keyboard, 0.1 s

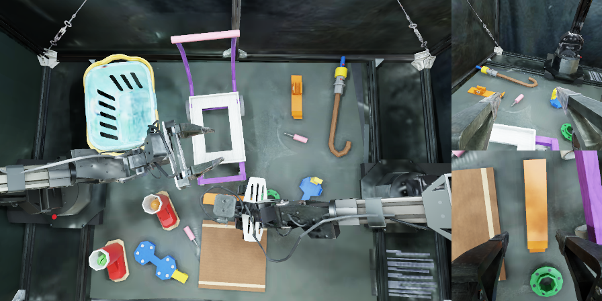R 24 792 -35, -42 91 4, 11 1 99, 53. L -36 619 103, 97 2 26, 26 -12 -96, 59. Camera 866, -1 99 15, 100 1 0

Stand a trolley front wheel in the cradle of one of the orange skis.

R> d1 w2
